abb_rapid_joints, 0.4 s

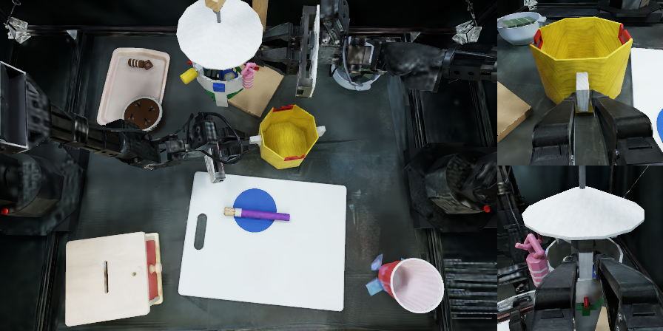R joints -37 0 38 -45 -46 35, 195 -10 269, 10 99 -3, 100 -10 -1, 13. L joints 11 26 45 -1 -60 1, 98 -15 67, 20 -95 -22, -98 -20 -1, 12. Camera -117 2 721, 24 -2 -97, -1 -100 1
T_ROB_R: MoveAbsJ [-37.2,-0.2,37.5,-45.2,-46.1,35.5], vmax, fine, tool0;
T_ROB_R: g_MoveTo 13.3;
T_ROB_L: MoveAbsJ [11.1,26.3,44.8,-1.4,-59.7,0.6], vmax, fine, tool0;
T_ROB_L: g_MoveTo 11.9;

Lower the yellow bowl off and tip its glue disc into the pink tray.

T_ROB_R: g_MoveTo 0.0;
T_ROB_L: MoveAbsJ [11.0,25.9,44.1,-1.5,-59.3,0.6], vmax, fine, tool0;
T_ROB_L: g_MoveTo 0.0;
